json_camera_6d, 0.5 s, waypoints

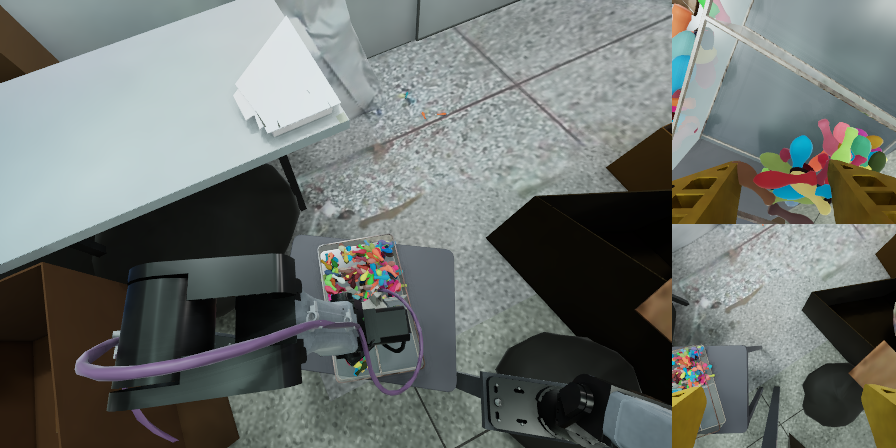R 398 -80 269, 14 -11 98, 99 9 -13, 93. L 28 240 641, 6 38 92, 63 70 -33, 49. Camera 561, -7 -38 -92
{"right": {"position": [0.398, -0.080, 0.269], "rotation": [0.077, -0.990, -0.121, 0.987, 0.093, -0.131], "gripper": 0.093}, "left": {"position": [0.028, 0.240, 0.641], "rotation": [0.773, -0.604, 0.197, 0.632, 0.701, -0.331], "gripper": 0.049}}

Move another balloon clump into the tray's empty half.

{"right": {"position": [0.398, -0.080, 0.269], "rotation": [0.077, -0.990, -0.121, 0.987, 0.092, -0.132], "gripper": 0.093}, "left": {"position": [0.028, 0.240, 0.641], "rotation": [0.773, -0.604, 0.197, 0.632, 0.701, -0.332], "gripper": 0.064}}
